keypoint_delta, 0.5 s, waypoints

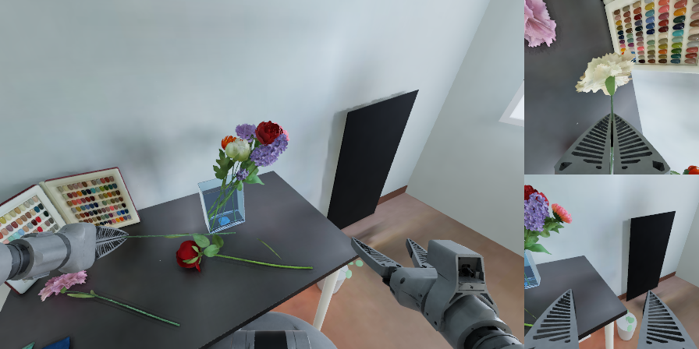R 281 405 332, 1 36 93, 100 2 -1, 119. L -395 469 408, 11 63 76, -5 -77 64, 0. Base. Camera 602, 0 54 84, 100 0 0

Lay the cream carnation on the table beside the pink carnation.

R500500500 L520541484513516486505514485 B500500500
